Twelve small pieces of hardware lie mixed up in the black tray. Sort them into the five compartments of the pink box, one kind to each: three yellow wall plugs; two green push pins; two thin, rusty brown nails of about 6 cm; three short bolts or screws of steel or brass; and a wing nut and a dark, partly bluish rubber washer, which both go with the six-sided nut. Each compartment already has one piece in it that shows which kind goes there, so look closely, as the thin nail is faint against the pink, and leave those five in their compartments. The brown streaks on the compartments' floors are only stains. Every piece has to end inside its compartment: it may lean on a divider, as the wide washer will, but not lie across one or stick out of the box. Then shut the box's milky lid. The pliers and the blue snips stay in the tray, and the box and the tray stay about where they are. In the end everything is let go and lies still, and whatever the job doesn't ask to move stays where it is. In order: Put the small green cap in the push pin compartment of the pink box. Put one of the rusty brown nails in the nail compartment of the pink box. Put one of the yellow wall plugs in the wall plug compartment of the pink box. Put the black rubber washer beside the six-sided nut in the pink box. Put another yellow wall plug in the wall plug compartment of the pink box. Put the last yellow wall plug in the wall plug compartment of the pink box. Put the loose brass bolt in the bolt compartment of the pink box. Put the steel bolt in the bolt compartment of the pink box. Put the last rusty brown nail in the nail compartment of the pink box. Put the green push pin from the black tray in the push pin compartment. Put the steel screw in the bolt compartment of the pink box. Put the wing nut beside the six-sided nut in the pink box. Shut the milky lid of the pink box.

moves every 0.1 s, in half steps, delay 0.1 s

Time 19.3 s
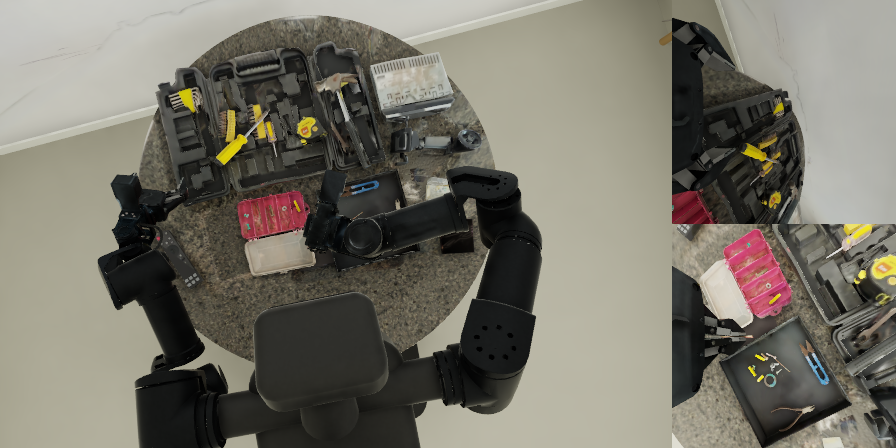C586 R492797263498600499597501476002e575718264 L400784300510559580599499488107e430748182

R426498526503478506498e436482530
R426498524503478506498e433478528
R429498526503474506498
R427500525502474504498
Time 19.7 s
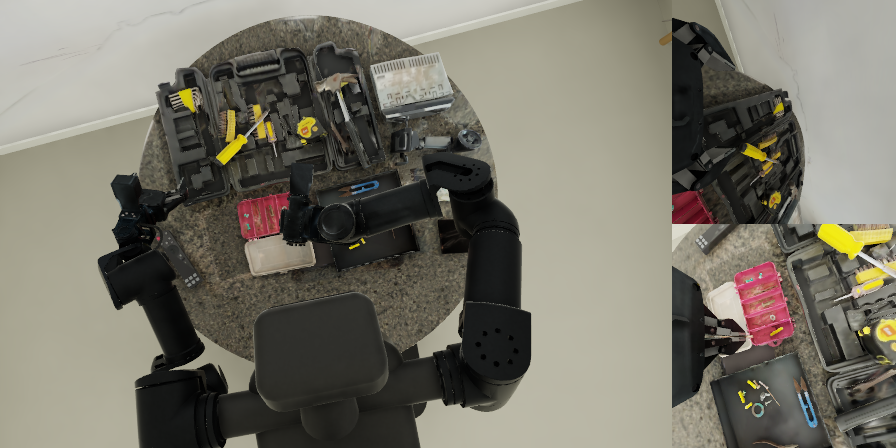C586 R477797267494600499600506493002e562715269 L400784300510559580599499488107e430748182

R429504526502476504498
R429506523502478504498
R438508522502480504498
R457506514503486503498
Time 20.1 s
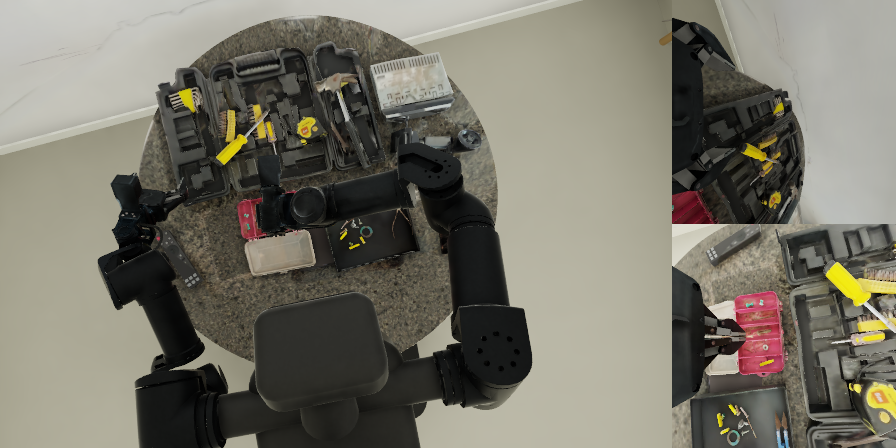C586 R463798271491600498599509510002e549713271 L400784300510559580599499488107e430748182

R471514511501494501498e467512488
R478522506500496500498e473518482
R480526501
R483520501499498501498
